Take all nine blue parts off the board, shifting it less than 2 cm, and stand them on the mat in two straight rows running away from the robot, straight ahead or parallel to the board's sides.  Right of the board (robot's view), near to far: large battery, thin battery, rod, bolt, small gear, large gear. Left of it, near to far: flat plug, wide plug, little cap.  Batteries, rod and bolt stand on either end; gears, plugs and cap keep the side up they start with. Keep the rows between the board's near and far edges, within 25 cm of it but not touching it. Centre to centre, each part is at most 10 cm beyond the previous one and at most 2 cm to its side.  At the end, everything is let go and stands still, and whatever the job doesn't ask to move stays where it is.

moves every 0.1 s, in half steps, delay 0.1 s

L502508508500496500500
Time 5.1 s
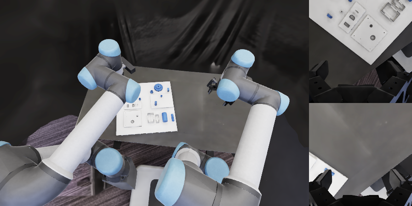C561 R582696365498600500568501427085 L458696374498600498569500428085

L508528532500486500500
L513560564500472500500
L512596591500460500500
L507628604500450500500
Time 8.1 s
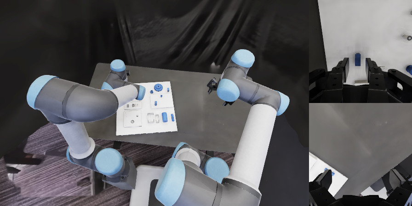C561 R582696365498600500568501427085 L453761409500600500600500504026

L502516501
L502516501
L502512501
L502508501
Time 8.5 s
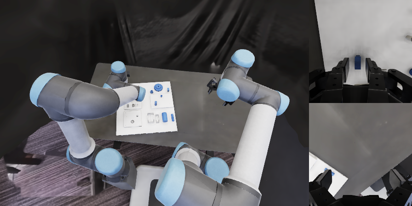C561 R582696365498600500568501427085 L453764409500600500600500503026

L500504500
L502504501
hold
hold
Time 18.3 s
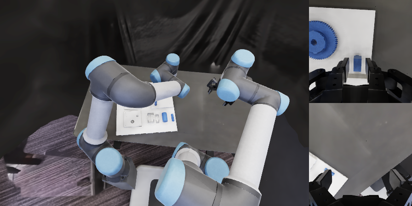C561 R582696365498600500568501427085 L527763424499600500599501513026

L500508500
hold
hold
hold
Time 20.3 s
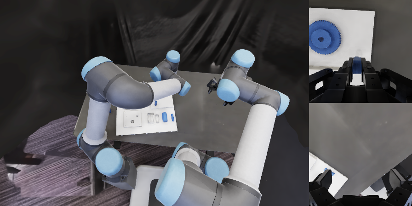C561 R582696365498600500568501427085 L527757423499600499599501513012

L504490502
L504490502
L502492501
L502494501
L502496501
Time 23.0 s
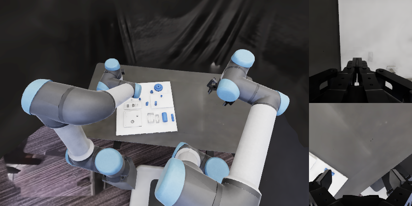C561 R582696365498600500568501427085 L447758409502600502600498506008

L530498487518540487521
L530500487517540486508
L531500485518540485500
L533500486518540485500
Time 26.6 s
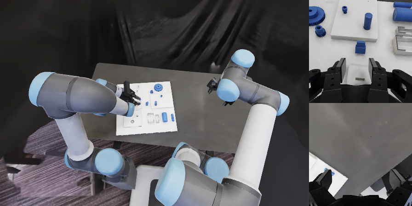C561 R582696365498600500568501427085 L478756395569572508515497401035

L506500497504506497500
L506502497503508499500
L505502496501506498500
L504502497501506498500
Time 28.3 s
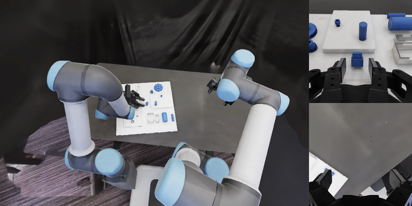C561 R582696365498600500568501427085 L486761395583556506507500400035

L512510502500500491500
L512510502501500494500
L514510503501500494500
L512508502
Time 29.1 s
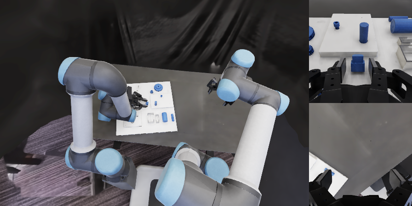C561 R582696365498600500568501427085 L490765396586550506507500400035

L504502500
hold
hold
hold
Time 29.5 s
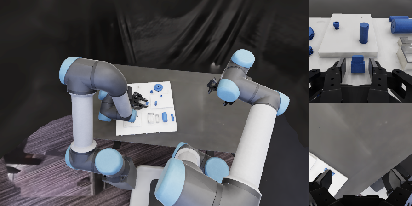C561 R582696365498600500568501427085 L490765396586550506507500400035

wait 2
L500500500500500500465
L500500500500500500465
L500500500500500500466
L500500500500500500480
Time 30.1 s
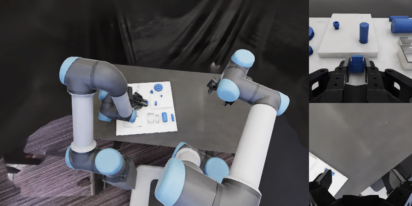C561 R582696365498600500568501427085 L490765396586550506507500400020

L500496500500500509481
L500492500498500520481
L500492500498500533490
L500494500497500539490
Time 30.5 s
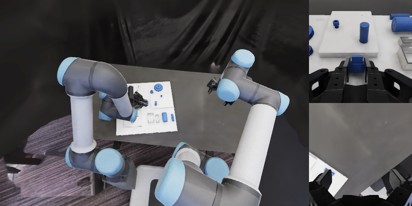C561 R582696365498600500568501427085 L490764396582557506507500400020

L501496498497500544490
L501496498497500544490
L501496498497500544490
L501496498498500542490
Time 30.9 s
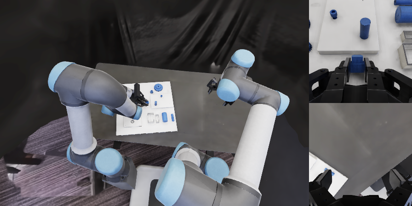C561 R582696365498600500568501427085 L490764396564577505507500400020

L503496499498500542490
L502498501498500542490
L502496501497500544490
L502496501498500542490
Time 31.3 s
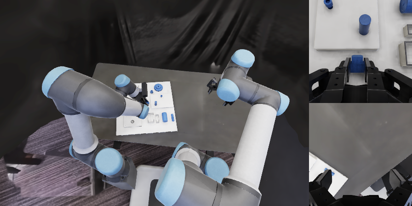C561 R582696365498600500568501427085 L491764395541591503508500400020

L504494502498500542490
L504496502498500542490
L504494502497500544490
L502494501498500542490
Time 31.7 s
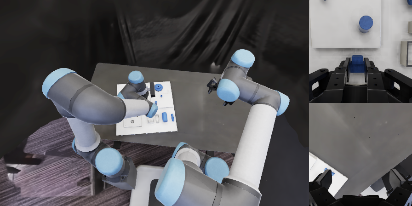C561 R582696365498600500568501427085 L491764395515599500508499400020

L504494502499500527490
L502496501500500512490
L502496501
hold
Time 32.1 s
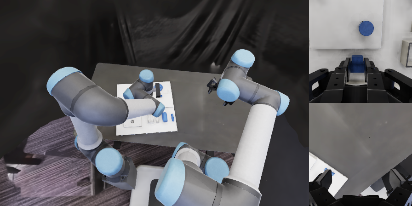C561 R582696365498600500568501427085 L491764395499600500508500400020

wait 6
L500504500
L500506500
L500512500
L498516499
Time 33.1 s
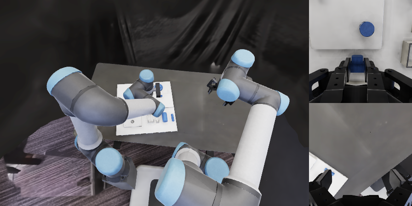C561 R582696365498600500568501427085 L491764396499600500508500400020

L498516499
L498512499
L496510498
L496508498
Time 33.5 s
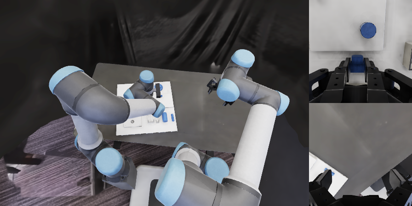C561 R582696365498600500568501427085 L491766396499600500508500400020

L496506498
L497504496
L496504498
L498504499500500500515
L498502499500500500515
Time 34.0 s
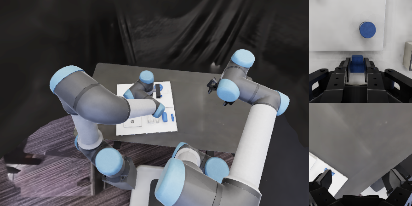C561 R582696365498600500568501427085 L491766396499600500508500400020

L498496499500500487515
L498492499502500476509
L498490499502500462500
L498490499502500458500
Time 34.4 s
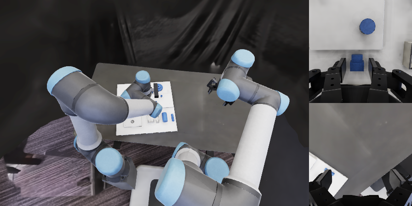C561 R582696365498600500568501427085 L491766396509600501508500400035

L496492498504500455500
L496494500503500456500
L496498498502500471500
L496498500501500473500
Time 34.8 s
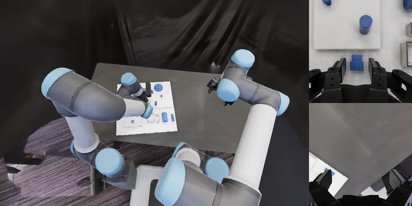C561 R582696365498600500568501427085 L491764396535594503508500400035

L496498498503500474500
L496498500503500470500
L496498498502500471500
L496500498502500471500
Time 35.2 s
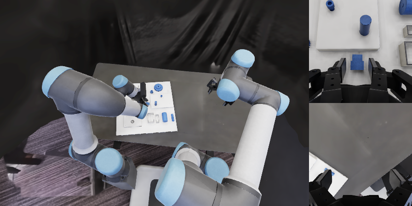C561 R582696365498600500568501427085 L490764396550587504508500400035

L495500497502500471500
L496500498502500480500
L496498500502500480500
L496498500501500478500
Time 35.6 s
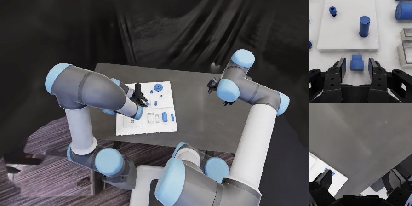C561 R582696365498600500568501427085 L490764396563578505508500400035

L494498499502500471500
L496498498502500480500
L498498499502500480500
L498496499501500478500
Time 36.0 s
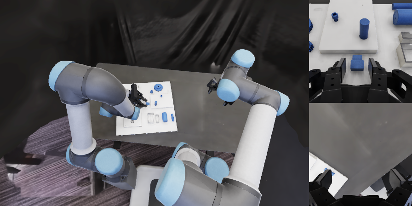C561 R582696365498600500568501427085 L489763396573568506508500400035

L494496499502500471500
L496496500503500479500
L497498501501500489500
hold
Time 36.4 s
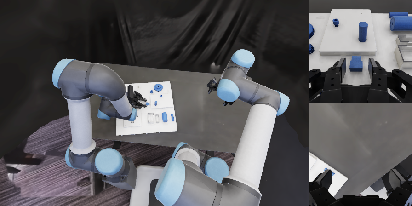C561 R582696365498600500568501427085 L489763395582558506508500400035

hold
L500498504
L500498504
hold
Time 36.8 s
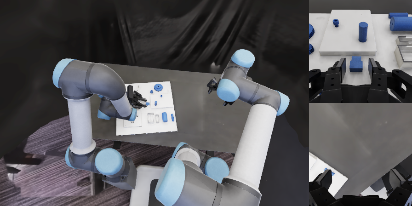C561 R582696365498600500568501427085 L489763395582557506508500400035

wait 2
L504506502
L507510504500502500500
L511512504
L512510502
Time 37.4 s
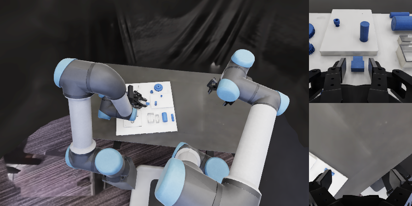C561 R582696365498600500568501427085 L489764396582557506507500400035

L512508500
L509506500
L507504499
L504504500
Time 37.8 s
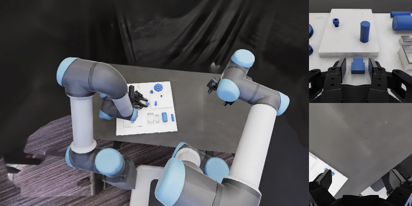C561 R582696365498600500568501427085 L491765396582557505507500400035

hold
hold
hold
hold
L501500498500500500465
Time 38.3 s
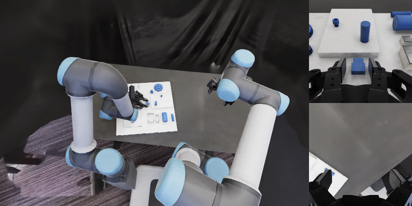C561 R582696365498600500568501427085 L491765396582557505507500400035

L500500500500500500465
L500500500500500500466
L497498501499500502480
L500498500500500500481
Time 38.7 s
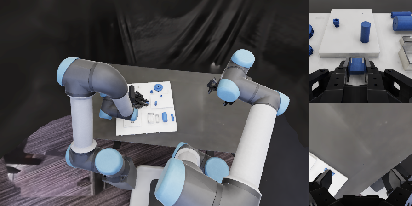C561 R582696365498600500568501427085 L491765396582557505507500400020

L500498500500500500481
L500486500500500504490
L498476499499500511490
L498466499499500527490
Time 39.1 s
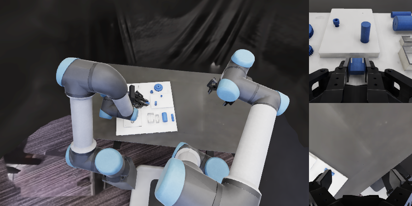C561 R582696365498600500568501427085 L491764396581559505507499400020

L498468499498500538490
L498468499498500545490
L496468498498500545490
L498466499498500545490
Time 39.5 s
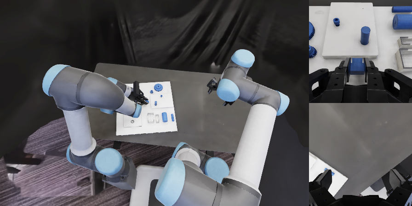C561 R582696365498600500568501427085 L490759396565576504507500400020

L497466501497500546490
L499478502498500529490
L500488500500500512490
hold
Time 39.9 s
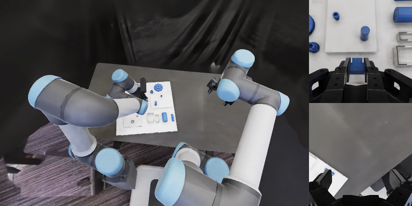C561 R582696365498600500568501427085 L490754396546589503507500400020

hold
hold
hold
L488500500499500506490
L475500500498500512490
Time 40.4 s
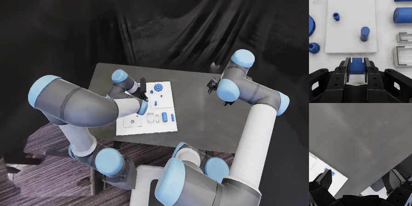C561 R582696365498600500568501427085 L490754396546589503507500400020

L467500502498500517490
L465498501499500518490
L466498504499500518490
L467498502499500518490
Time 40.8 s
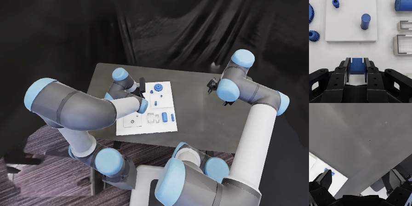C561 R582696365498600500568501427085 L484754396537593502507499400020

L467498502499500518490
L467498502499500518490
L466498504500500516490
L469500503500500516490
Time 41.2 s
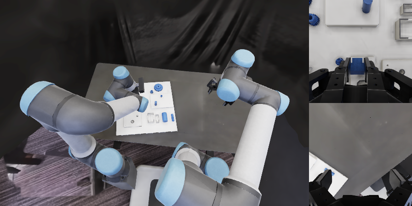C561 R582696365498600500568501427085 L478754396526597501508499400020

L467500502499500518490
L467500502499500518490
L466500504498500517490
L467500502500500516490
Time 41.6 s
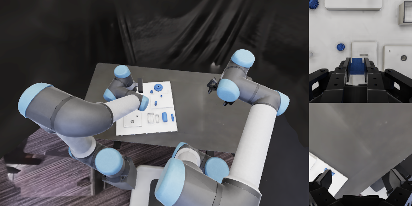C561 R582696365498600500568501427085 L472755396515599501508499400020

L469500503499500518490
L467500502499500518490
L467502502498500517490
L467502502498500517490
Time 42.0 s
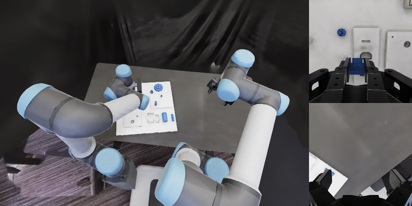C561 R582696365498600500568501427085 L466755396505600500508499400020

L467502502499500518490
L464502503499500518490
L465502501499500518490
L467502502498500517490
